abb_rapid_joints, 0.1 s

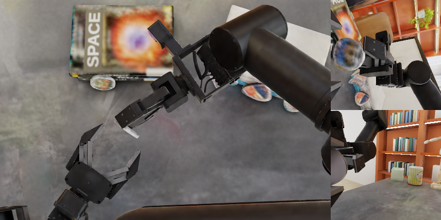R joints -48 -6 71 -46 -69 65 65, 306 107 153, -52 85 -13, 11 -8 -99, 61. L joints -6 59 -81 -100 13 -34 40, 272 121 142, 81 -57 -12, -58 -79 -17, 76. Camera 154 38 911, 22 -1 -98, -2 -100 0
T_ROB_R: MoveAbsJ [-47.9,-6.3,70.7,-46.1,-68.6,64.8,64.9], vmax, fine, tool0;
T_ROB_R: g_MoveTo 61.0;
T_ROB_L: MoveAbsJ [-6.1,58.8,-80.9,-100.3,12.6,-34.3,40.1], vmax, fine, tool0;
T_ROB_L: g_MoveTo 76.1;

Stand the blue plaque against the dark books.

T_ROB_R: g_MoveTo 49.8;
T_ROB_L: MoveAbsJ [-7.0,58.2,-80.5,-100.4,13.2,-33.4,39.5], vmax, fine, tool0;
T_ROB_L: g_MoveTo 71.1;
